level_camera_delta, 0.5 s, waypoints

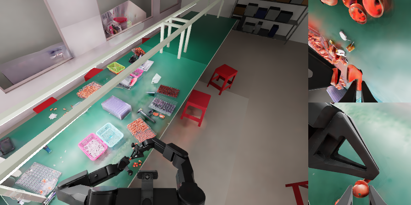R -165 1158 423, -75 46 -47, -31 38 87, 17. L -201 1170 417, 28 65 70, -66 66 -35, 5. Camera 1215, 1 75 66, 100 -1 0

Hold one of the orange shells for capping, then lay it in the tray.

R497505497500500499496 L500501500499500500495
